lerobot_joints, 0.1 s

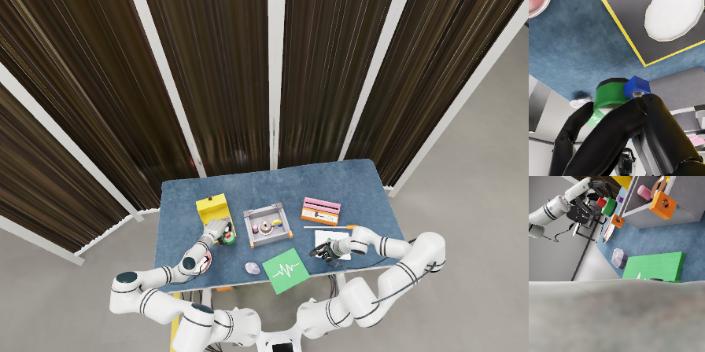R joints 30 -57 45 -123 67 49 -53, 261 -172 112, 13 96 -25, 43 -29 -85, 32, tips -18 96 111, -35 122 135, -30 86 77, -42 85 60, -61 80 54. L joints -30 -72 -29 -109 33 31 58, 385 185 97, -18 -49 -85, 94 -35 0, 53, tips 13 87 122, 34 131 144, 31 83 84, 45 84 68, 61 80 58. Camera -95 34 1296, 55 -3 -83, -10 -99 -3
{"right_j1.pos": 30.2, "right_j2.pos": -57.5, "right_j3.pos": 44.8, "right_j4.pos": -123.2, "right_j5.pos": 66.9, "right_j6.pos": 48.5, "right_j7.pos": -52.8, "right_grip.pos": 30, "right_thumb_x.pos": -18.2, "right_thumb_y.pos": 95.8, "right_thumb_z.pos": 110.5, "right_index_x.pos": -35.2, "right_index_y.pos": 122.4, "right_index_z.pos": 134.9, "right_middle_x.pos": -30.1, "right_middle_y.pos": 86.3, "right_middle_z.pos": 77.4, "right_ring_x.pos": -42.0, "right_ring_y.pos": 85.5, "right_ring_z.pos": 59.8, "right_little_x.pos": -61.0, "right_little_y.pos": 80.4, "right_little_z.pos": 53.8, "left_j1.pos": -30.3, "left_j2.pos": -71.7, "left_j3.pos": -29.0, "left_j4.pos": -108.7, "left_j5.pos": 32.9, "left_j6.pos": 30.8, "left_j7.pos": 57.6, "left_grip.pos": 52, "left_thumb_x.pos": 12.7, "left_thumb_y.pos": 87.1, "left_thumb_z.pos": 121.6, "left_index_x.pos": 33.7, "left_index_y.pos": 131.0, "left_index_z.pos": 143.6, "left_middle_x.pos": 30.7, "left_middle_y.pos": 82.9, "left_middle_z.pos": 83.5, "left_ring_x.pos": 44.6, "left_ring_y.pos": 83.9, "left_ring_z.pos": 67.6, "left_little_x.pos": 60.8, "left_little_y.pos": 80.5, "left_little_z.pos": 57.5}

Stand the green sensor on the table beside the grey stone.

{"right_j1.pos": 35.6, "right_j2.pos": -58.4, "right_j3.pos": 44.6, "right_j4.pos": -123.7, "right_j5.pos": 60.9, "right_j6.pos": 53.1, "right_j7.pos": -51.7, "right_grip.pos": 37, "right_thumb_x.pos": -17.9, "right_thumb_y.pos": 96.2, "right_thumb_z.pos": 109.9, "right_index_x.pos": -35.2, "right_index_y.pos": 122.3, "right_index_z.pos": 134.9, "right_middle_x.pos": -30.1, "right_middle_y.pos": 86.3, "right_middle_z.pos": 77.4, "right_ring_x.pos": -42.0, "right_ring_y.pos": 85.5, "right_ring_z.pos": 59.8, "right_little_x.pos": -61.0, "right_little_y.pos": 80.4, "right_little_z.pos": 53.8, "left_j1.pos": -23.9, "left_j2.pos": -72.5, "left_j3.pos": -36.2, "left_j4.pos": -103.9, "left_j5.pos": 46.3, "left_j6.pos": 14.1, "left_j7.pos": 54.4, "left_grip.pos": 37, "left_thumb_x.pos": 12.8, "left_thumb_y.pos": 86.7, "left_thumb_z.pos": 122.0, "left_index_x.pos": 33.7, "left_index_y.pos": 131.5, "left_index_z.pos": 143.7, "left_middle_x.pos": 30.7, "left_middle_y.pos": 82.9, "left_middle_z.pos": 83.5, "left_ring_x.pos": 44.6, "left_ring_y.pos": 83.9, "left_ring_z.pos": 67.6, "left_little_x.pos": 60.8, "left_little_y.pos": 80.5, "left_little_z.pos": 57.5}
